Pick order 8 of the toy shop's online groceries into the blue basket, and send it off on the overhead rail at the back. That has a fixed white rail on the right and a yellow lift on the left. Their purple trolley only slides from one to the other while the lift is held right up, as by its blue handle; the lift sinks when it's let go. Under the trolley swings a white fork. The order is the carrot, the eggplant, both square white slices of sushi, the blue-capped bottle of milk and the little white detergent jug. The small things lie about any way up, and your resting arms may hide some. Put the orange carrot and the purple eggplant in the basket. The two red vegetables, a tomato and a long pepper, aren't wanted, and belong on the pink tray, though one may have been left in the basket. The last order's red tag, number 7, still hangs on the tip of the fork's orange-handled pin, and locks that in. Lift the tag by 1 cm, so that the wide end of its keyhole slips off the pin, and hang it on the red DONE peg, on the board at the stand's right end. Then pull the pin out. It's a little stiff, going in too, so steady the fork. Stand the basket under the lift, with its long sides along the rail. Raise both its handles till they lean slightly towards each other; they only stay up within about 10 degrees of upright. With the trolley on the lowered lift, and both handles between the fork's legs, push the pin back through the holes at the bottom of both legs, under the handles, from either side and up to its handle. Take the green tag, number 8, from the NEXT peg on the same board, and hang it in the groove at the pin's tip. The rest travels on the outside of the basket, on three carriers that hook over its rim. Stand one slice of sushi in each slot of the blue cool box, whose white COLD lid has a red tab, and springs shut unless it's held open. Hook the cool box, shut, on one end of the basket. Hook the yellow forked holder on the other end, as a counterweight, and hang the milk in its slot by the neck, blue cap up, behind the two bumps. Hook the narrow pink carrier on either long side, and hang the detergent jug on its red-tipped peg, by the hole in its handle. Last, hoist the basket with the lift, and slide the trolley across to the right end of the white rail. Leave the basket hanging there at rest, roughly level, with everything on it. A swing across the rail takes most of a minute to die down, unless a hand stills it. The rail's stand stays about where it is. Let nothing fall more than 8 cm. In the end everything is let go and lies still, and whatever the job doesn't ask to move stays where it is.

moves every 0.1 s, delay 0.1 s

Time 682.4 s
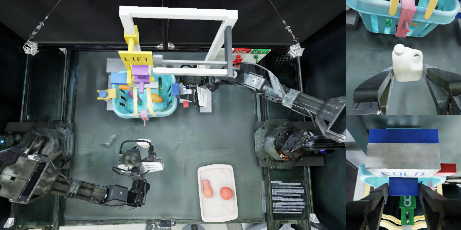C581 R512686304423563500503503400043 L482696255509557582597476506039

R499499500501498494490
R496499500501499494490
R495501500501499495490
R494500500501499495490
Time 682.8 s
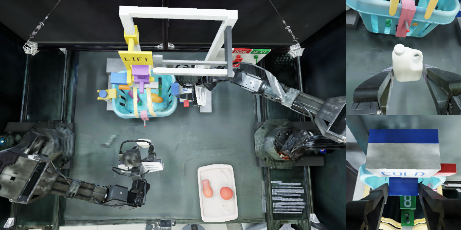C581 R511685304427568499504503400043 L482696255509557582597476506039

R494501501501499495490
R496500501501499497490
R498501501
hold
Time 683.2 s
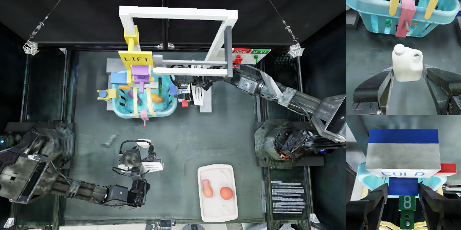C581 R510685304430571499505503400043 L482696255509557582597476506039

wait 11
R500503500
R500506500
R500505500
R501507500
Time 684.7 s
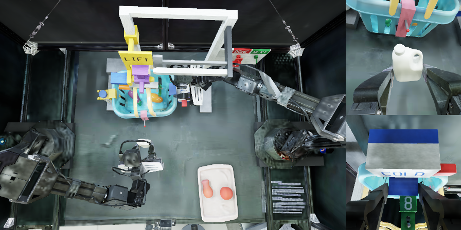C581 R509686305430571499504503400043 L482696255509557582597476506039

R502510499
R503510499
R503508497
R504507498
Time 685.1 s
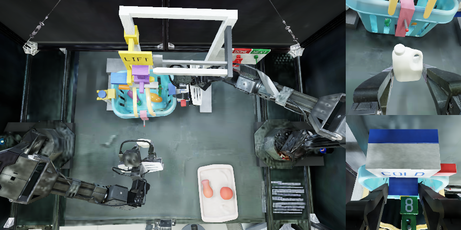C581 R509687305429570500504504400043 L482696255509557582597476506039

R504506497
R504506498
R504506498
R504506497
R504506498
R504506497
R504506498
R504506498
R504506498
R504506498
R504506497
R504504498
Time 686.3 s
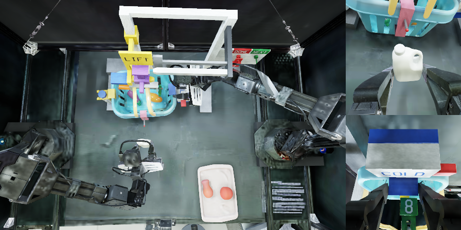C581 R509688305429571499504503400043 L482696255509557582597476506039

R503503499
R502502500
R501502499
R501501499
R501501499
R502501500
R502502500
R502501500
R501502499
R501502499
R501502499
R502502500
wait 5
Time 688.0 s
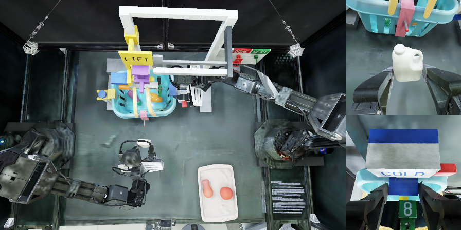C581 R510689304430571499505503400043 L482696255509557582597476506039

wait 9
R500500500500500502490
R501501500499500503490
R502502502499500504490
R504502503498501504490
R505501502499502504490
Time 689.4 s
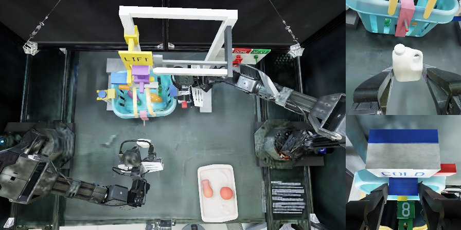C581 R510689304427569498506503400043 L482696255509557582597476506039

R506501500499503504490
R506499499499503503490
R506497499500503503490
R506495499500503504490
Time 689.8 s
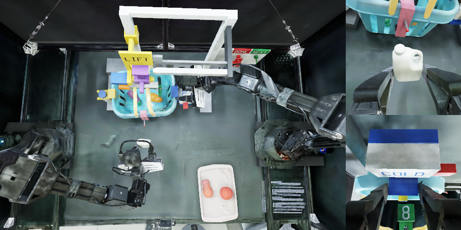C581 R512691303425566498503501400043 L482696255509557582597476506039

R507496499500503504490
R508497499500503503490
R508497500500504503490
R506497501500503503490
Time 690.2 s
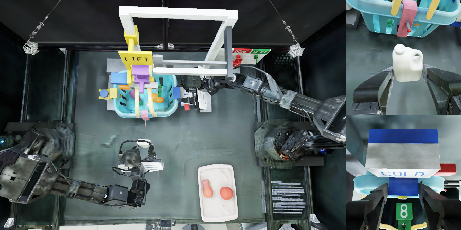C581 R514691302423563500501501400043 L482696255509557582597476506039

R504498501
R503496503
R502496503
R502497503
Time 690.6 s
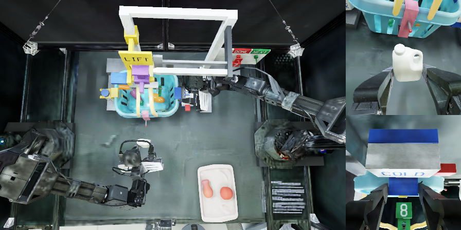C581 R514691302422562501500501400043 L482696255509557582597476506039

R502497503
R502497503
R502497503
R502496503
R502497503
R502496503
R502497503
R502497503
R502497504 L500501505
R502498505 L500503511
R501499506 L500503516
R501499506 L500502518
R501500505 L500502518
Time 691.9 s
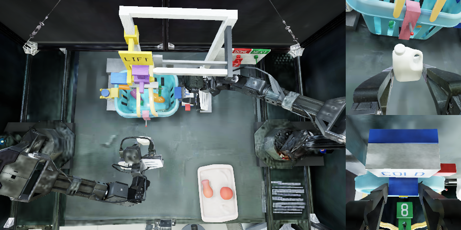C581 R514691302422562501499501400043 L482697258508557582597477506039

R501500504 L500502517
R501500505501501500515 L500501512
R501501504500501499515 L500500506
R501500503500501500514 L500499502
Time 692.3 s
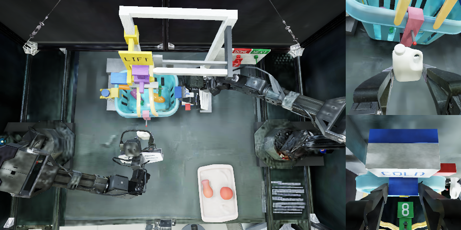C581 R514691303422562502499502400049 L482698262508557582597477506039

R500500502
L500498502
R500500502
R500500502
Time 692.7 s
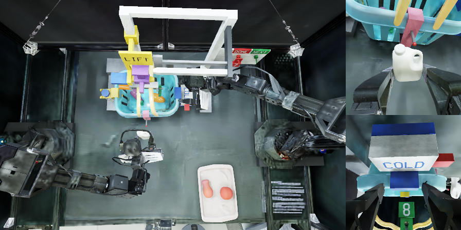C581 R515691303422562502499502400057 L482698263508557582597477506039

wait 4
R505497500
R510492500
R516486500
R518484499
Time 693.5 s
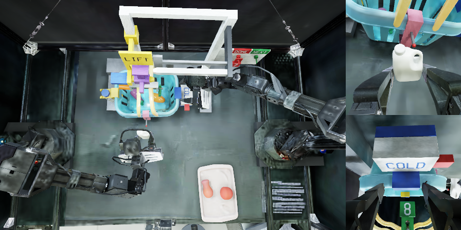C581 R517689304422562502499502400057 L482698263509557582597476506039

R517485498
R514489497
R512490497
R510492497
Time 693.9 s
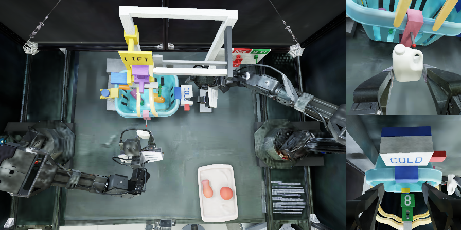C581 R522685304422562502499502400057 L482698263509557582597476506039

R509493498
R508493498
R508494498
R508494498
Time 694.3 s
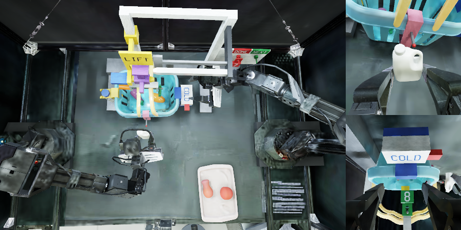C581 R524683304422562502499502400057 L482698263509557582597476506039

R506495498
R504497498
R502499497
R501499498
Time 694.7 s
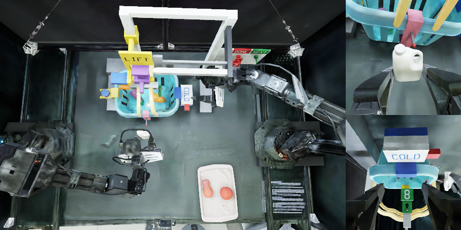C581 R526682304422562502499502400057 L482698263509557582597476506039

R501499498
R501499498
R501499499
R501499498
R501499498
R501499498
R501499498
R501499498
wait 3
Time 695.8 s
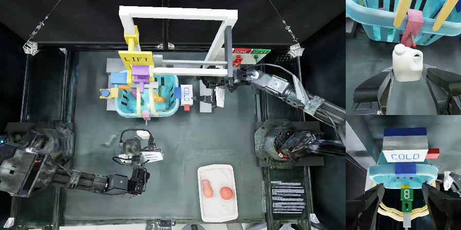C581 R526682304422562502499502400057 L482698263509557582597476506039

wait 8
L501502503
L501503506
L501503507
L501504507
L502504507
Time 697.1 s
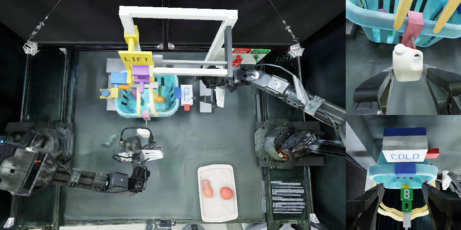C581 R526682304422562502499502400057 L482698265508557582597476506039

L501504507
L501503505
L500503502
L500503500
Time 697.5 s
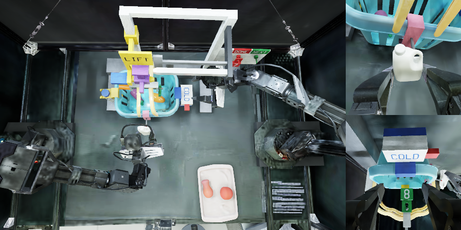C581 R526682304422562502499502400057 L482699267508557582597476507039

L500502500
L501502500
L500503500
hold
L500502500
L500503500
L500502500
hold
hold
L500502500
L500502500
L500502500
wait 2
L500502502
L500503504
L500503506
L499504506
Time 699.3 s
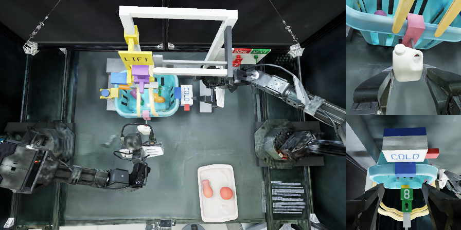C581 R526682304422562502499502400057 L483699268509557582597476506039

L499504507
L500504507
L500503507
L499503507
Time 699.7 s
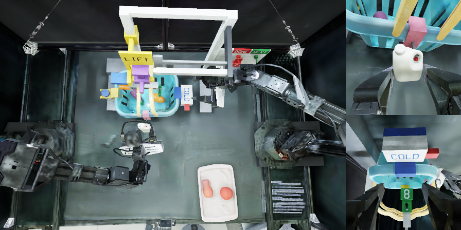C581 R526682304422562502499502400057 L482700270509557582597476506039

L499504507
L499504506
L499503504
L500501502
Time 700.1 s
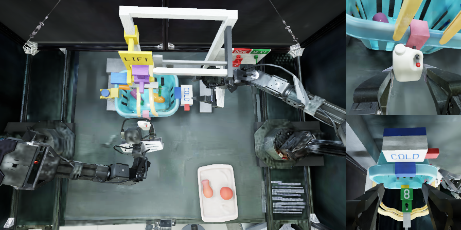C581 R526682304422562502499502400057 L482701272509557582597476506039

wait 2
L500503501
L500504500
L499505501501500501517
L499504501501500501517
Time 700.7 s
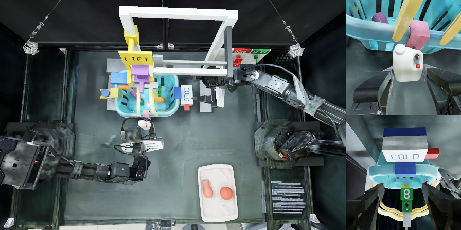C581 R526682304422562502499502400057 L482702272509557582597476506040

L499504500501499501515
L500502500
hold
hold
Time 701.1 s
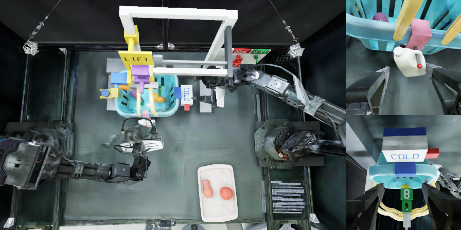C581 R526682304422562502499502400057 L482702272508556582597476506054

hold
hold
hold
hold
hold
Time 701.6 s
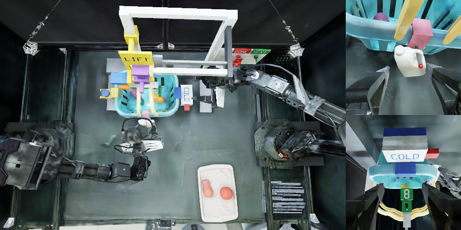C581 R526682304422562502499502400057 L482702272508556583597477507054

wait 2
L500496494
L498492488
L497485478
L497478469499501499500
L490474470491492500500
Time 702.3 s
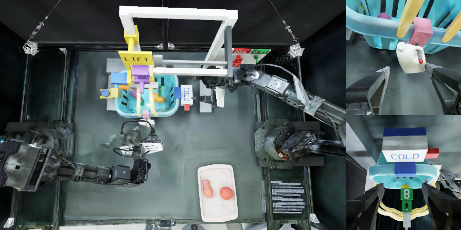C581 R526682304422562502499502400057 L481700268506556583597477508054

L483473475484483501500
L480476485479476501500
L479478493478473500500
L480480499477472500500
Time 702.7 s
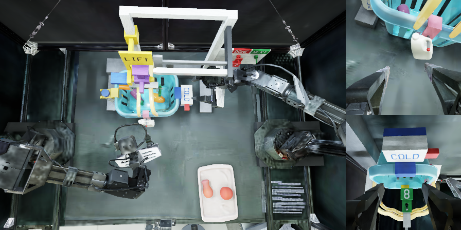C581 R526682304422562502499502400057 L475693261486571569592483536054

L481480500477472499500
L483480500477472498500
L484480500477472496500
L485480501478472495500
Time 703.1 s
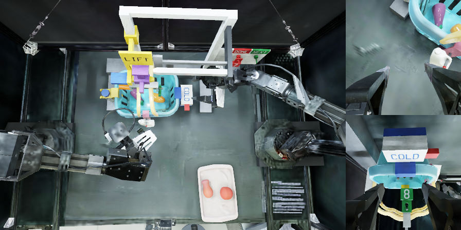C581 R526682304422562502499502400057 L468688261467586539573497568054

L486480502478471494500
L487480503478471493487
L487480503478471492487
L487480503479471492492
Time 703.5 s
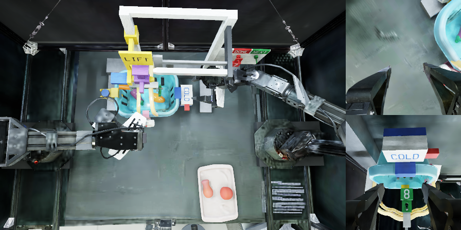C581 R526682304422562502499502400057 L464683262466593508549510587046

L486483503479472492500
L487483504480472491500
L488484505480471490500
L489483505480471489500
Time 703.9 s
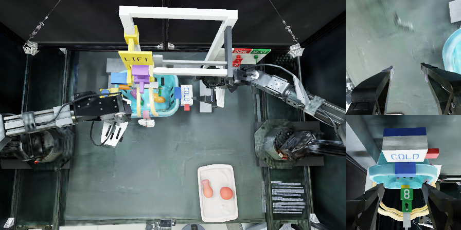C581 R526682304422562502499502400057 L459676265481594472516531594042

L490484505480471489500
L491484507481470489500
L492484507481470488500
L492483508482470487500
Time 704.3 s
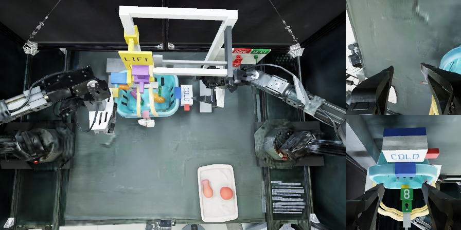C581 R526682304422562502499502400057 L456671268507587450489550586042

L493483509482470486500
L494484511482470486500
L495484512483470486500
L496484513483471485500
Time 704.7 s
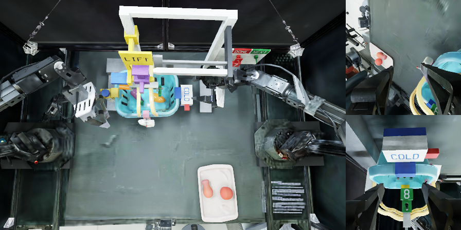C581 R526682304422562502499502400057 L453665273540572444472568568042

L497483514484470484500
L497484516484470483500
L498484517484470482500
L499484519485470482500
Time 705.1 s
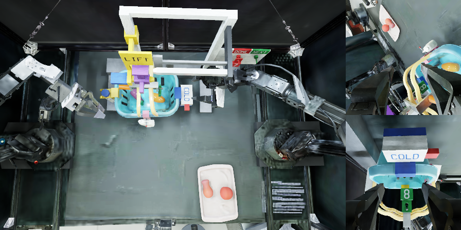C581 R526682304422562502499502400057 L451659278571552453468584544042

L499483521485470482500
L498483522486470481500
L498484524486470481500
L499484526487470480500
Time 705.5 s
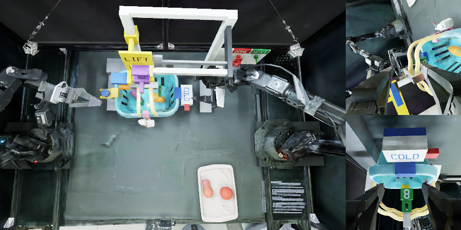C581 R526682304422562502499502400057 L450653285593529476476594523042

L500484528487470479500
L507485530487472480500
L513486531488473481500
L522493522490483487500
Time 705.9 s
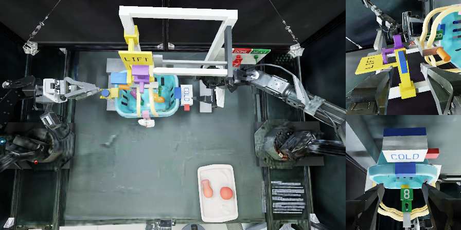C581 R526682304422562502499502400057 L452646295600505508494599508042

L527499513493491493500
L518504508494496498500
L509503505495498499500
L503500505497499499500
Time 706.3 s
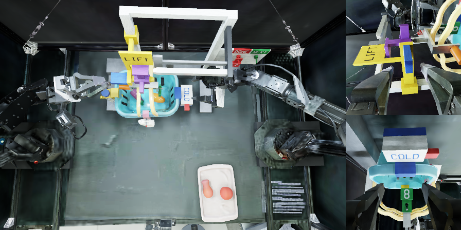C581 R526682304422562502499502400057 L458646297599501514498600504042

L502500504497499499500
L502500504497499499500
L502500504497499499500
L501500504497499499500
L501500504
L502500504497499499500
L502500503
L502500503
L502500503497499499500
L501500504497499499500
L501500503
L502500503
L502500503
L502500503
L501500503
L501500504497499499500
L502500503
R500501484501494494500 L507500504497499499500
R501504468502489489500 L512501505
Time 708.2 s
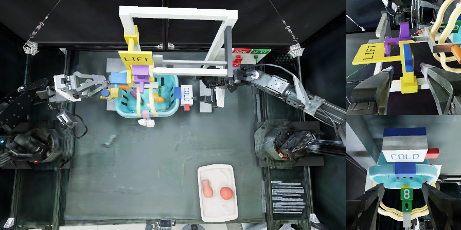C581 R527682303423564502499501400057 L458646298599501515499600504042

R497499457505484484500 L515501505
R494495455508482482500 L516500505
R492490461511482480500 L517500506497500499500
R491487466513483480500 L517501505497500499500
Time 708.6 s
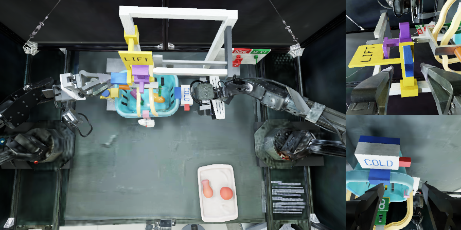C581 R526683288439579492517504402057 L463646299599501515499600503042

R489484471516486480486 L517501505497499499500
R488483475518488481486 L517501505
R486483479521490482491 L512501504497500499500
R485482481523491483500 L506501503
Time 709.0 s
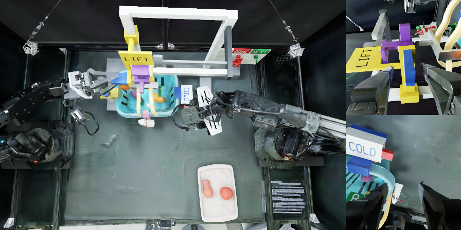C581 R523677278461592501533515407044 L468646300599501515499600503042

R483479485525493486500 L503501503
R482477488526494489500 L502500503
R481473493527496493500 L502500502498499499460
R481472494528496495500 L502500502498499499460
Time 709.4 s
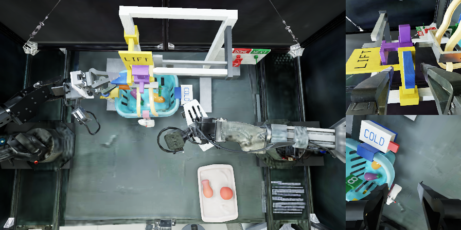C581 R519671273475593527543535417044 L468646300599500514499600503028

R479471497529497499500 L502500502498499499471
R479470499529497502500 L502500502498499499486
R478468502529498506500 L502500502498499499486
R477467504528497508500 L502500503498499499486
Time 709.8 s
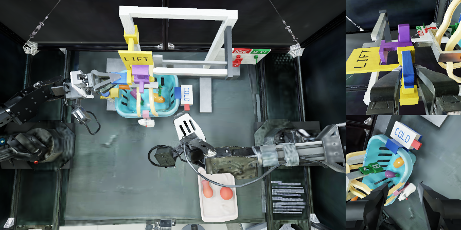C581 R513661273474579555545561434044 L468646300599500514499600503014

R477466506527497510500 L502500502
R476465506527496512500 L502500502
R476464508526495515500 L502500502
R476464508525494516500 L502500502
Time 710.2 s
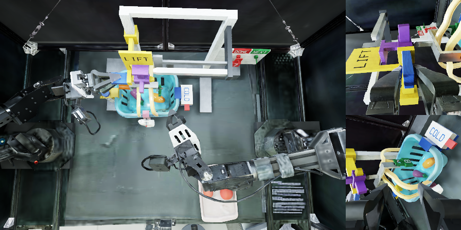C581 R507652275465558573539580455044 L468646300599500514499600503014

R477465511523493517500 L502500502
R478466512522492517500 L502501502
R477465516522491518500 L502500502
R477463520521491519500 L502500502
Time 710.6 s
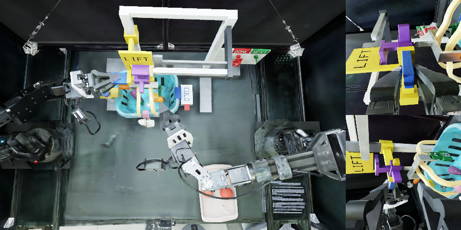C581 R498639278447526581520596483044 L468646300599500514499600503014

R480464524518491518500 L502500502
R482466524516492517500 L502500502
R489478515511495510500 L502500502
R495488507506497504500 L502501503
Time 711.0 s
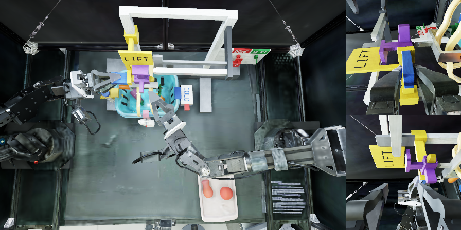C581 R492629286438501578502600500044 L468646300599500514499600503014

R498495500503498501500 L502501503
R499497499 L502500502
R499497499 L502500502
R500497499 L502500502
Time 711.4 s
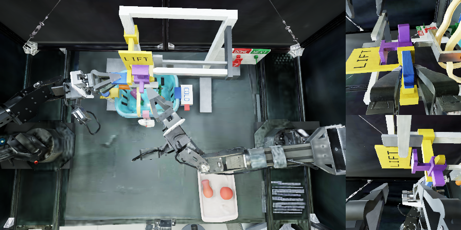C581 R491628286437500578502600502044 L468646300599500514499600503014

R500497500 L502500502
R500497500 L502500502
R500497500 L502500502
R500498500 L502500502
R500497499 L502500502
R500497499 L502500502
L502500502
